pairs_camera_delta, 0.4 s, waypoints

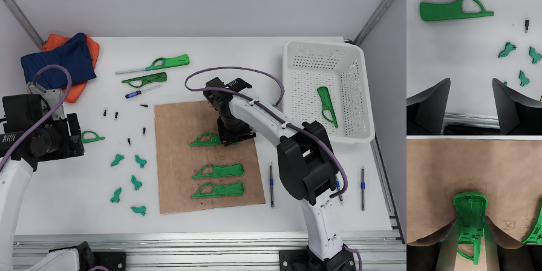R 77 7 918, 24 37 90, 11 91 -40, 32. L -349 40 760, -7 -9 99, 99 -12 6, 54. Camera 870, 1 -39 -92

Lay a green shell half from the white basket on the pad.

R: position x=-3 y=-3 z=+8 rotation rx=+0.9 ry=-1.7 rz=+1.3 grip=-11 | L: position x=+0 y=+1 z=+0 rotation rx=+0.1 ry=-0.6 rz=-0.6 grip=-1
